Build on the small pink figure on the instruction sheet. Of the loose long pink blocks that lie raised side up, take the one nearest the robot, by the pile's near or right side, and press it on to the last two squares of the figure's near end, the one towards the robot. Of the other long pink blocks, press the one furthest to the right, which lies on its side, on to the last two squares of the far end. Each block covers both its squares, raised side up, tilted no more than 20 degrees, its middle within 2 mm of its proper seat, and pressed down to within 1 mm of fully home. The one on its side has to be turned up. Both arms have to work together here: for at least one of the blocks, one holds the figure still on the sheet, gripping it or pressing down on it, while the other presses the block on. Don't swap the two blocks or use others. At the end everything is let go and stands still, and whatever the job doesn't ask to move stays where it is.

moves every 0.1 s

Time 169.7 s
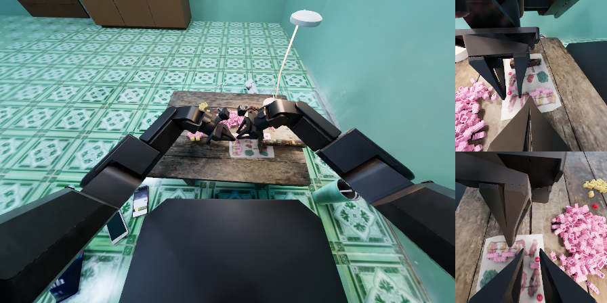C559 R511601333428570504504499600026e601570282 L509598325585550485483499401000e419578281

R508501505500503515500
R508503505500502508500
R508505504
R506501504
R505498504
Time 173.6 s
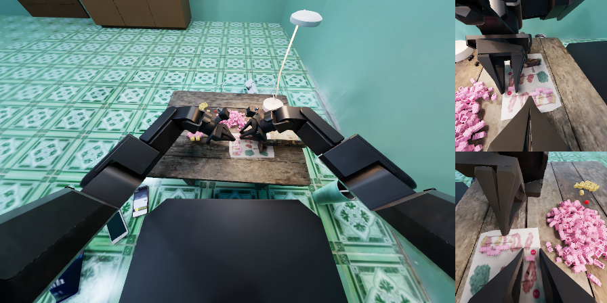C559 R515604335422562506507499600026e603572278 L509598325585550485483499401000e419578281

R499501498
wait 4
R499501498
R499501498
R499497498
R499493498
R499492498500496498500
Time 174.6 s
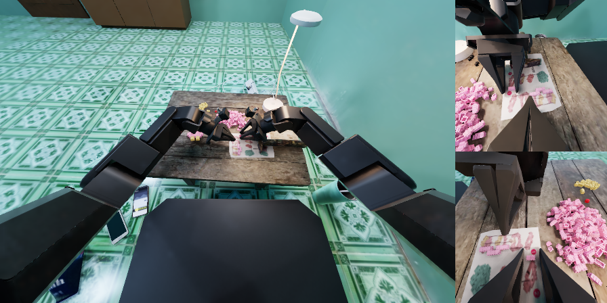C559 R515604335422563506508500600026e603572278 L509598325585550485483499401000e419578281

R499492499500491497500
R498495502501493497500
R500497510
R499500505
R498501504
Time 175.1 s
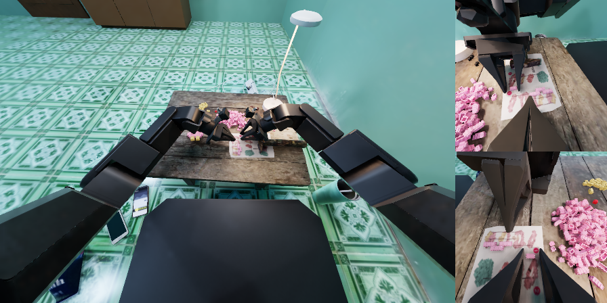C559 R516604334424565500500500600026e602570281 L509598325585550485483499401000e419578281

R497499503
R497499503
R497498503
R497499503
R497498503
R497499503
R497499502
R498498503
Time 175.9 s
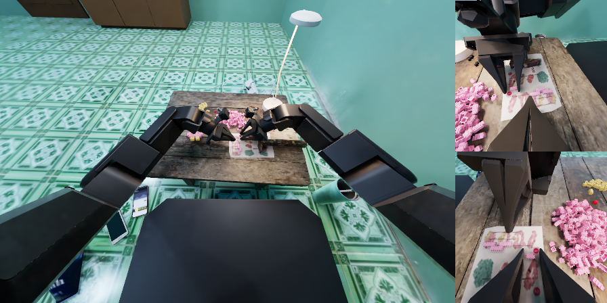C559 R515604334424565500500499600026e602570281 L509598325585550485483499401000e419578281

R498494502
R498490503
R497491502
R496493500
R496494500
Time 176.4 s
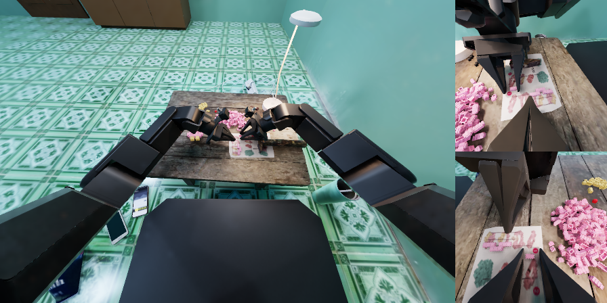C559 R515604334425566500501501600026e602570281 L509598325585550485483499401000e419578281

R497495500
R497494500
R497494500
R497494500
R497493500
R497495500
R498495500
R499496501
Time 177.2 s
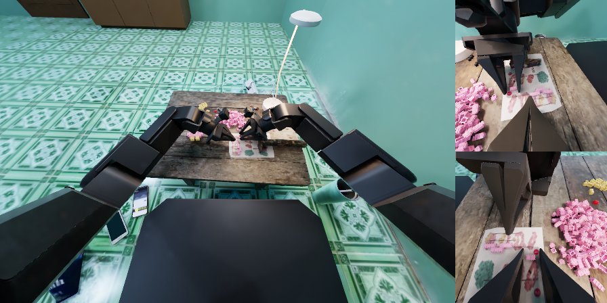C559 R515604334425566500500500600026e602570281 L509598325585550485483499401000e419578281

R499496501
R500498501
hold
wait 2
R498499500
R496499499
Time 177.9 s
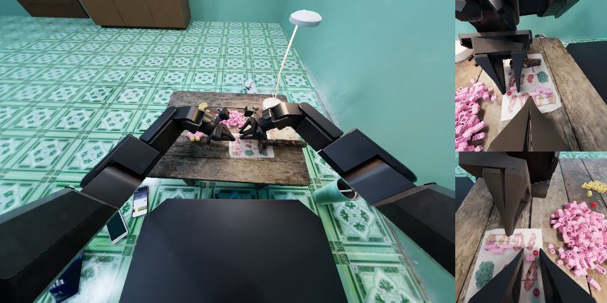C559 R514603334425566501501500600026e602570282 L509598325585550485483499401000e419578281

R496500498
R497501498
R498503498
R498505499
R498506498
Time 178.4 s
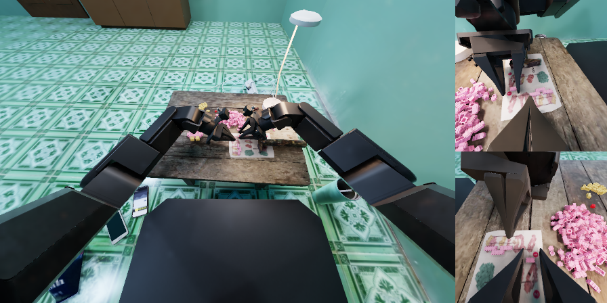C559 R514602334424565501500499600026e602570282 L509598325585550485483499401000e419578281

R499507499
R500507499
R500506499
R500505499
R500505499
R501505499
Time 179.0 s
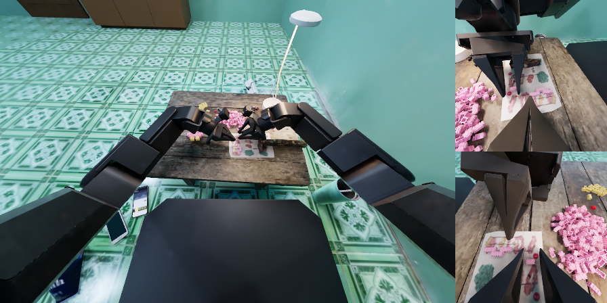C559 R513603334424565501500499600026e601570282 L509598325585550485483499401000e419578281

R501505499
R501504500
R501503501
hold
hold
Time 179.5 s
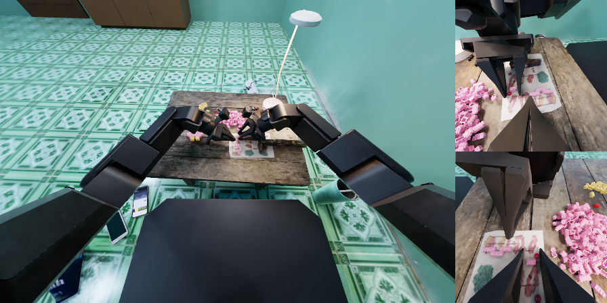C559 R513604334424565500500499600026e601570281 L509598325585550485483499401000e419578281

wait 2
R501501500
hold
R501502500500500499500
R502502500
R502502500
R502501501
R502501500
R502501500
R502501500
hold
R502501500
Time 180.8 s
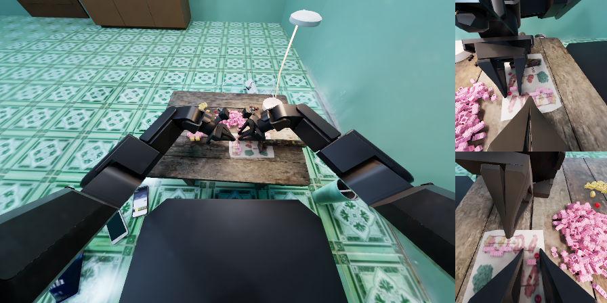C559 R513604334424565500500499600026e601570281 L509598325585550485483499401000e419578281

R501501500500500499483
R500501500500500499483
R500501500500500499490
hold
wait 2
R500496499500500499506 L504502497500498500500
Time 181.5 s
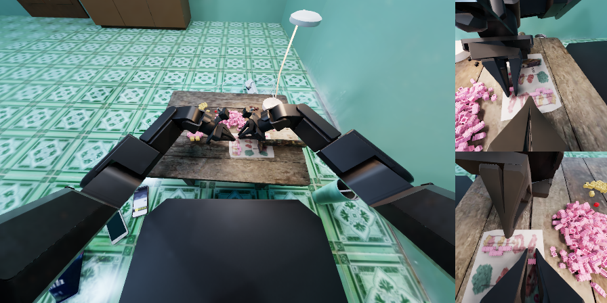C559 R513604334425566501500499600012e601570281 L509598325585550485483499401000e419578281

R500490500 L508503495501496500500
R500486499 L512504490500497500500
R501482499 L515502487500497498500
R504476494 L512501491
R507471489503498501500 L508502492
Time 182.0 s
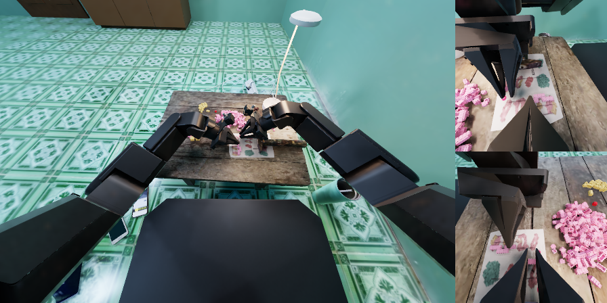C559 R515600332426567500501502600012e603569281 L513601323585551490489499401000e420582277

R505477476503497502500 L504503496
R502486470502497501500 L502503498
R498493473501497502500 L502503498
R497495477501497502500 L502503498
R497495482 L501503498
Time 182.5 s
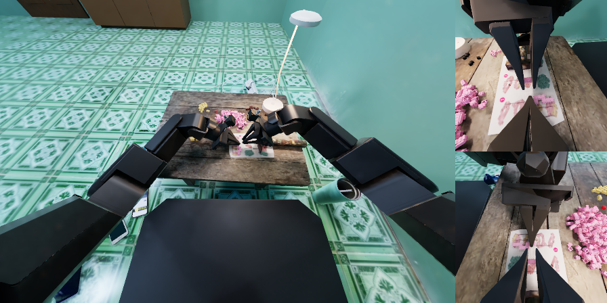C559 R516597322425566499499501600012e609570275 L514602323586551491489501401000e421582276

R498496482 L501503498
R498496484 L501503499
R499495488 L501503498
R500494491 L501503499
R500496493502498501500 L501505499
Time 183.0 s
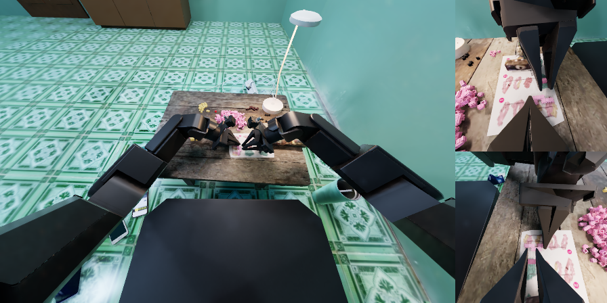C559 R515598316425566497498502600012e610571272 L514602323586551491489501401000e421583276

R500499494 L501506499
R500500495 L500506499
R500500496 L499507498
R500496498 L499507498
R500493500 L500507498
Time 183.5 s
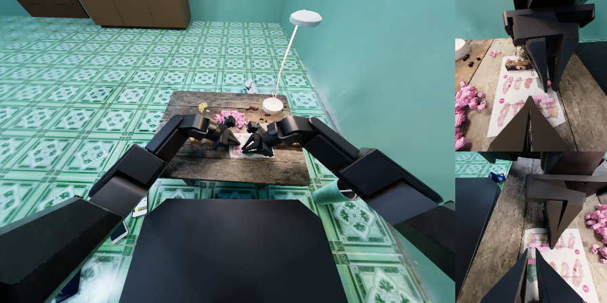C559 R516601314425566497497502600012e610572270 L514602323586550491489502401000e422583276

R500493501 L500506498
R500493500 L500506498
R500493501 L500506498
R500495501 L500506498
R500497501 L500506498
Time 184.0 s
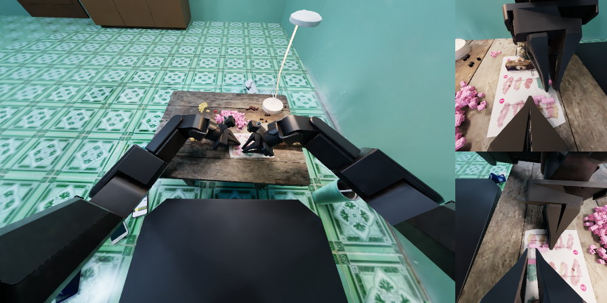C559 R516599314425566497497501600012e611572270 L514602323587549491489501401000e422583276

R500497501 L499506498
R500498501 L499506498
L499505499
L499506499
R494500500 L499505499
R489500500500502500500 L499505499
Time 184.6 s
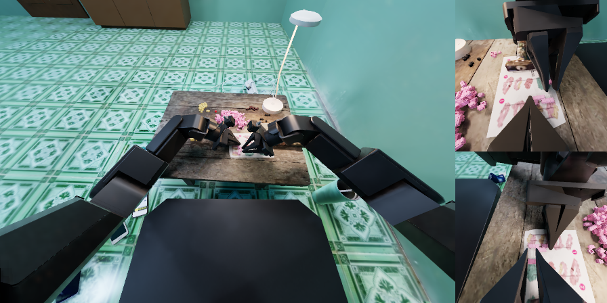C559 R516599315425566498498500600012e610572270 L514602323587549491489501401000e422583276

R489500499 L499505499
R487500497 L499505499
R486503496 L499505499
R486504497 L499505499
R489504496 L499505499
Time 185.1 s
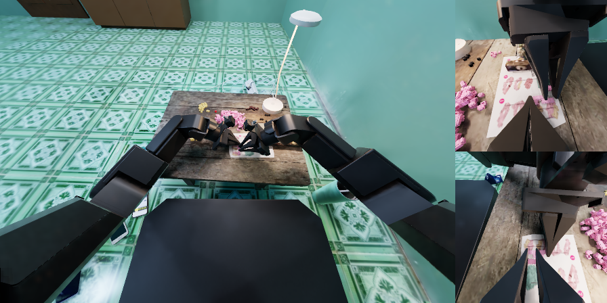C559 R512599315425566500499499600012e608573271 L514602323587549491489501401000e422583276

R491506497 L499505499
R491508497 L499505499
R492509496 L499505499
R494509496 L499505499
R496509497 L499505499
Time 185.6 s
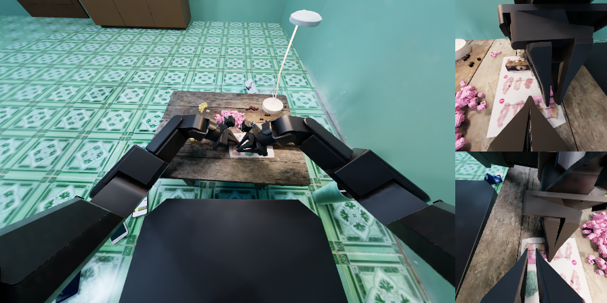C559 R511599315424566501499498600012e607574271 L514602323587549491489501401000e422583276

R496507497 L499505499
R496507497 L499505499
R496507497 L499505499
R496506497 L499505499
R497505497 L499505499
R499503498 L499505499
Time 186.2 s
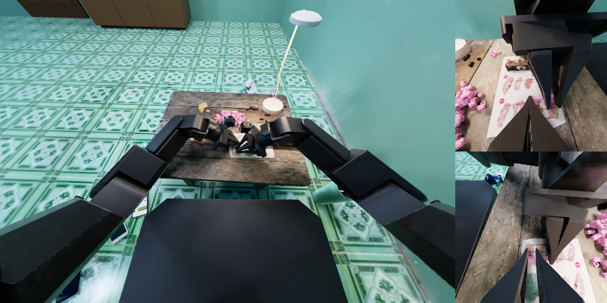C559 R510601315424565500499499600012e606575271 L514602323587549491489501401000e422583276

R499502499 L499505499
L499505499
L499505499
L499505499
L499505499
R500501499 L499505499
R500502499 L499505499
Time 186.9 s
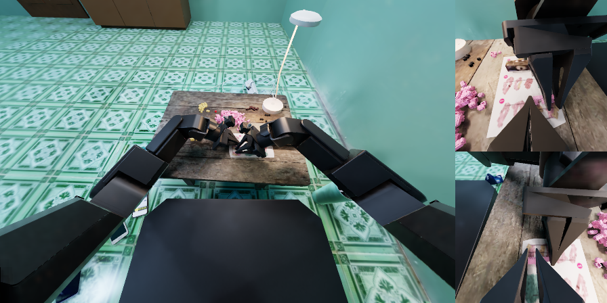C559 R509601315424566499499500600012e606575271 L514602323587549491489501401000e422583276

R499502499 L499505499
R499502499 L499505499
R499502500 L499505499
R499502500 L499505499
L499505499
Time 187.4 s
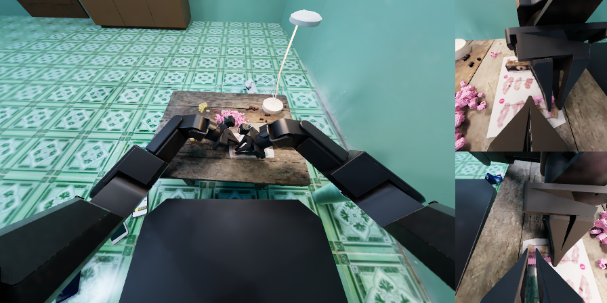C559 R509602314425566499499500600012e606576271 L514602323587549491489501401000e422583276

L499505499
L499505499
L499505499
L498505499
L499505499
L499505499
L499505499
R501501500 L499505499
L499505499
L499505499
R501502500 L499505499
L499505499
L499505499
L499505499
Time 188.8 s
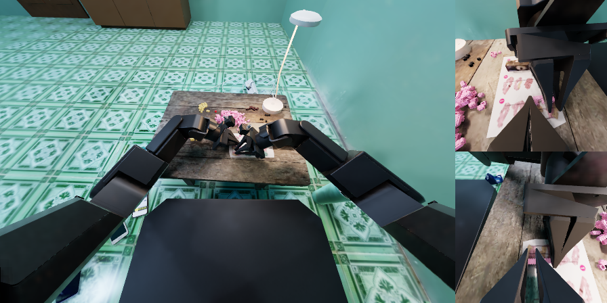C559 R509603314424565499499500600012e606576271 L514602323587549491489501401000e422583276

L499505499
L499505499
L499505499
L499505499
L499505499
L498505499
L498505499
L498505499
R500501500 L498505499
R500502500 L498505499
R500502500 L498505499
R500503500 L498505499
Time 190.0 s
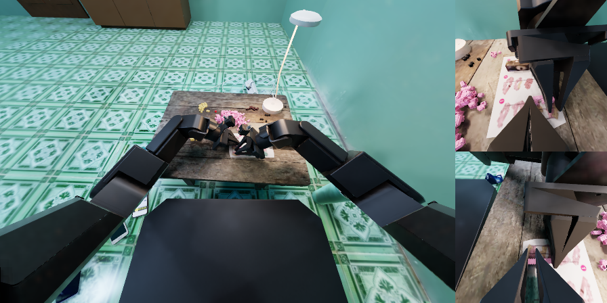C559 R509603314424565499498499600012e606576270 L514602323587549491489501401000e422583276

R500502500 L498505499
R500502499 L498505499
R500502499 L498505499
R500502499 L498505499
R500502500 L498505499
R500502499 L498505499
R500502499 L498505499
R500501499 L498505499
R500499499 L498505499
R500499499500501500515 L498505499
R500499499500501500515 L498505499
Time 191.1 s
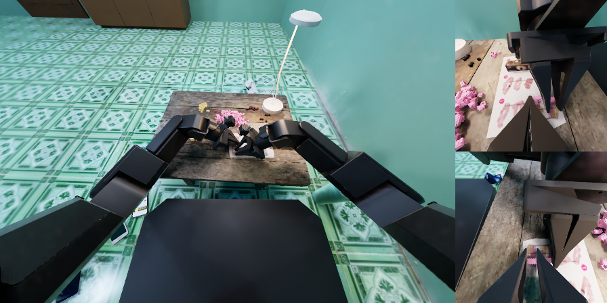C559 R509603314424565499499500600020e606576270 L514602323587549491489501401000e422583276

R500498498500500500510 L498505499
R500498501 L498505499
R500497501 L498505499
R500497501 L498505499
R500497501 L498505499
R500497501 L498505499
R500497501 L498505499
R500497501 L498505499
R499497501 L498505499
R500497501 L498505499
R500497501 L498505499
R500497502 L498505499
R499495501 L498505499
R499493502 L498505499
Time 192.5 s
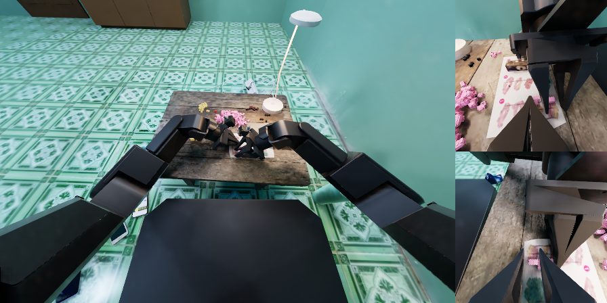C559 R509603314425566499499500600025e606576270 L514602323587549491489501401000e422583276

R499489502 L498505499
R499485502 L498505499
R498480501 L498505499
R498475502503499502500 L498505499
R502470512501502496500 L499502499
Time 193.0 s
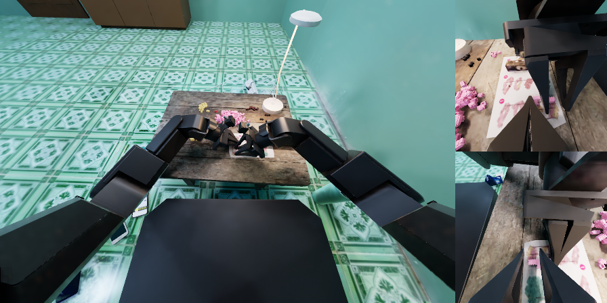C559 R509600314426567499502504600026e605575272 L514602323587549491489501401000e422583276

R508469523499507490500 L500500500
R509470530500508488500 L500496499
R508474528499508488500 L500491497
R507478534500510488500 L501486496
R505485531499509489500 L502480498
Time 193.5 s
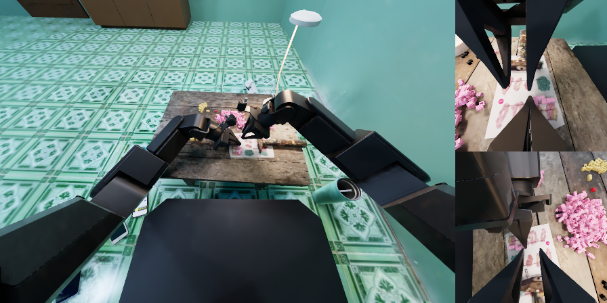C559 R516593328445584506521507598026e605566282 L515601323586550490491497400000e422583276

R503495524496509488500e495472528 L494481499
R502496524496509488500e495468530 L485484501504501500500
R507492529499508486500 L484489500503499500500
R507494528497509487500 L488489497503498500500
R503498525496509487500e486471527 L495489493503497499500
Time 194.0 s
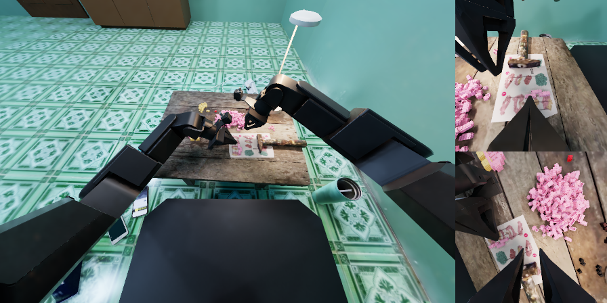C559 R520594339468595505541509591026e601556293 L511599322586551493493497400000e418582274

R501497526496509488500e485466529 L497491491503495498500
R507492530497509486505 L498491491502495498500
R506495529496510487505 L498489491503495499500
R503498527496509487500 L498488492503495499500
R504497525497509487500e477463524 L498489491503495499500
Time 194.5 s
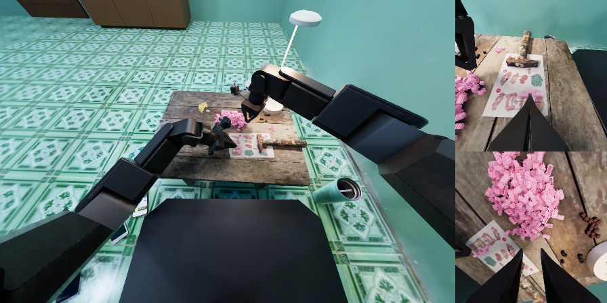C559 R524596351492600499558505581030e592546303 L510599318586551502504497400000e416586266

R504492521499506492500e486463519 L498491494503497499500
R504495518500504493500 L498490495503498499500
R502502513499504493500 L497489497503496499500
R498504509498503494500 L497490495503497499500
R497502506e489479509 L497491494503498499500
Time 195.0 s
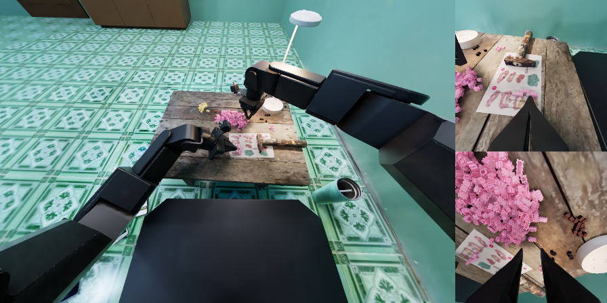C559 R526599356503600495564502576030e586537309 L510599316586551507510497401000e415588261

R499499506e495476508 L497491498503498500500
R503497507503499498500 L497490498503498499500
R499500503 L498491498503499499500
R499503502 L498491497503499499500
R499504501e495483505 L498490498503498499500
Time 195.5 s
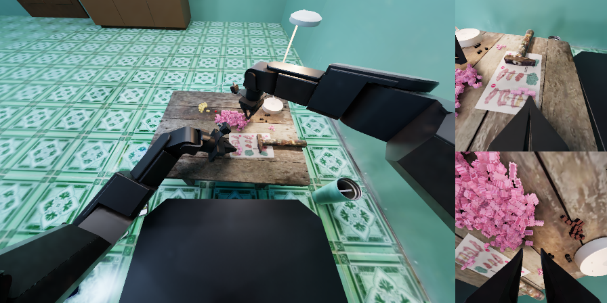C559 R526601358503600496565501576030e584532311 L510599314585551510513497401000e415589258

R498503499e495483505 L498490499503499499500
R502495503502499498500 L498491499503500499500
R497490505 L498491501503500500500
R497491503 L498491501
R497491503 L499490501503501499500
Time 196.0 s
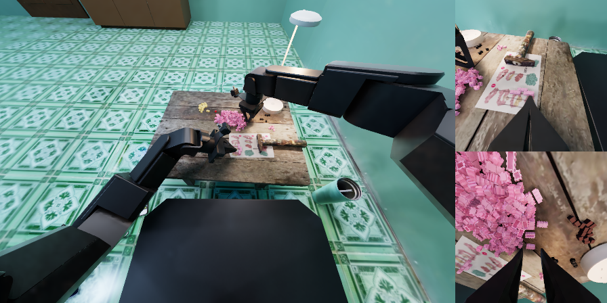C559 R527603357504600496565501576030e583530311 L510598314586551511514498401000e415590257

R497492503 L499492501
R496493502 L499495502
R498496501 L499497501
R499498500 L500498501
L500498502
L500498501
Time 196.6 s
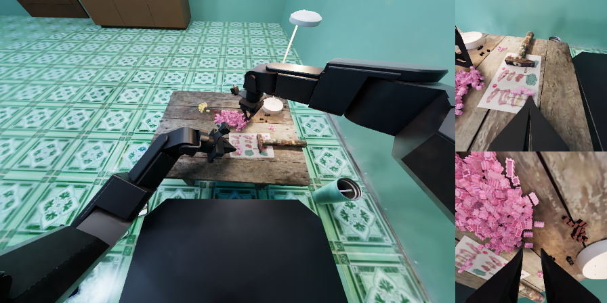C559 R527601358504600497565500576030e583529312 L509597314586550511514499401000e415589257

hold
hold
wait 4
R500502499500501500500
R501503498500503500500
R501505496499504499500
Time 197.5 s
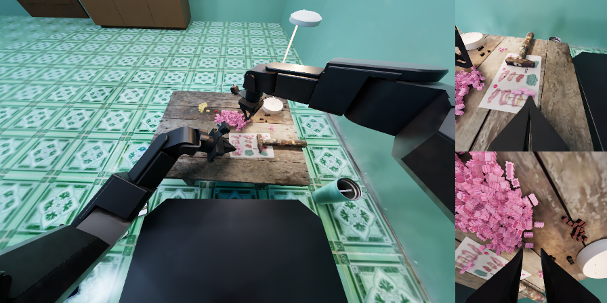C559 R526601358504600498567499574030e583528312 L509597314586550511514499401000e415589258

R501507495499503500500e497490502
R500508496e495487503
R506506499500499497500
R503503500
R503504499
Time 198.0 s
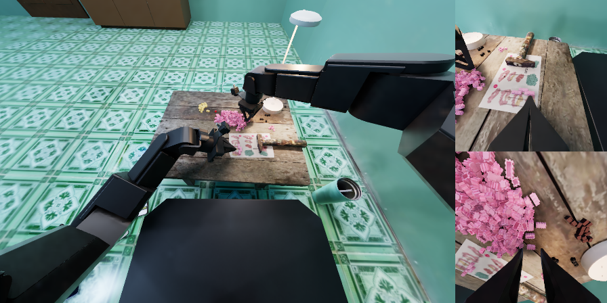C559 R526602358503600497568500573030e582526312 L509597314586550511514499401000e414589258

R503504499
R502504499
R503504499
R502503499
R501502499
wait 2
R501502500500501499493
R501503500500501499493
R501505501
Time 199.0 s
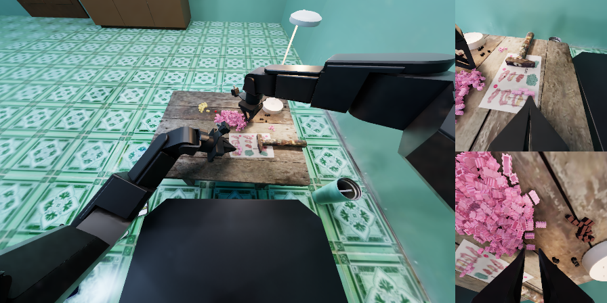C559 R527603357503600497568500573023e582525313 L509597314586550511514499401000e414589258

R501506501e495493502
R501507500e494492503
R501504502
R499503503
R499505502
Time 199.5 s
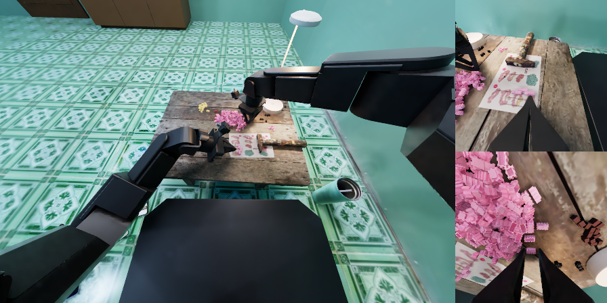C559 R527605357503600496568500573023e581524313 L509597314586550511514499401000e414589258

R500500500
hold
R499499499
hold
hold
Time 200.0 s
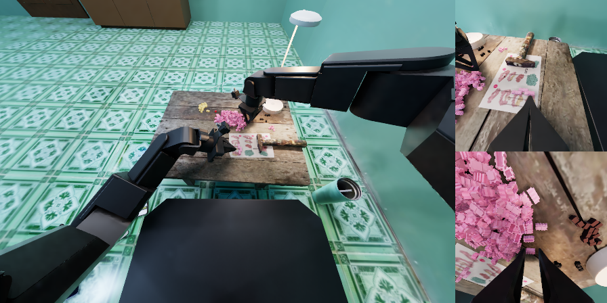C559 R527605357504600497569500572023e580524313 L509597314586550511514499401000e414589258

R499499501
R498497502
R497499502
R495500501
R495500501500499501486e492493503
R495500501500499500486e493493503
R497500500500499499492
R497499501
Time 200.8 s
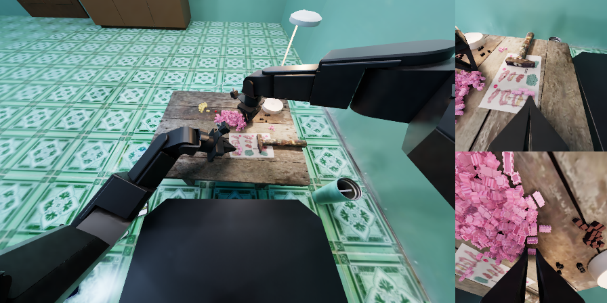C559 R526605357503600496568501573013e579522314 L509597314586550511514499401000e414589258

R500499502
R500499502
R500496502501500500505
R500492502
R502491500505499505500
R502490500511497511500
R505490496512496513500e537495488
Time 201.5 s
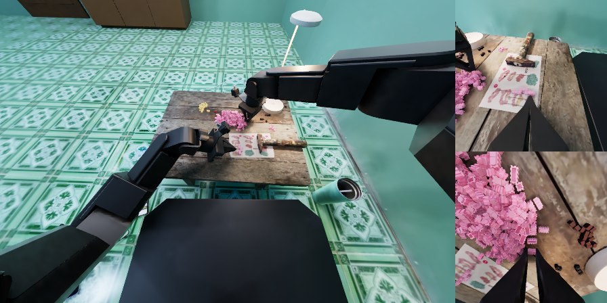C559 R526604358494600506567500574013e584522312 L509597314586550511514499401000e414589258

R506492494511497513500
R502494492510496513500
R501496490510496514500
R503498490510496514500
R503500488509496514500
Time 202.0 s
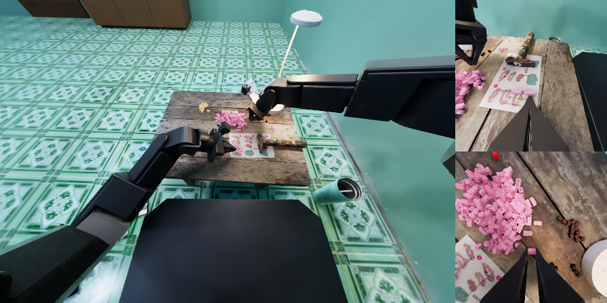C559 R528602358471592526564498577013e600524305 L509597314586550511514499401000e414589258

R502499491509497515500
R502499491509497515500
R504500492510497514500
R504499492509498514500
R502499493509498514500
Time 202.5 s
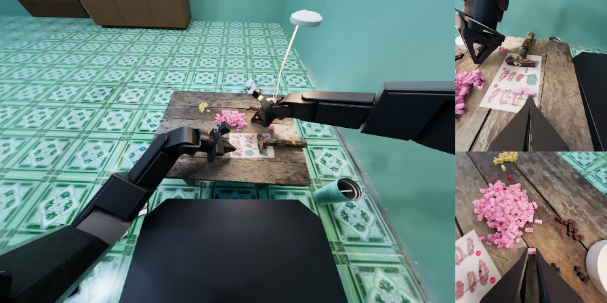C559 R530602356449576541561499579013e610530297 L509597314586550511514499401000e414589258

R500500495510497514500e516519482
R500501495509497515500e514521483
R501503497508499515500
R506502501505500507500
R508501504
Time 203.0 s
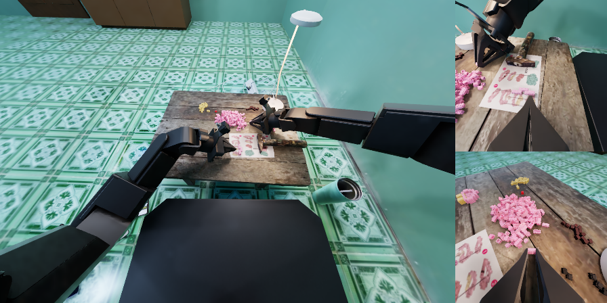C559 R528603354433558546557501582013e614537292 L509597314586550511514499401000e414589258

R505497504
R504496504
R504496504
R504496504
R504498503
